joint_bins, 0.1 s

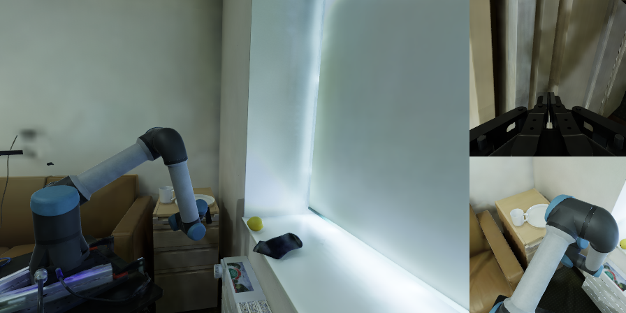R joints -196 -28 106 -183 -44 22, 667 133 128, 38 64 -67, -34 -57 -75, 1. Camera -204 -851 713, 78 61 -13, 61 -79 1

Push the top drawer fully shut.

128 128 128 128 128 128 0
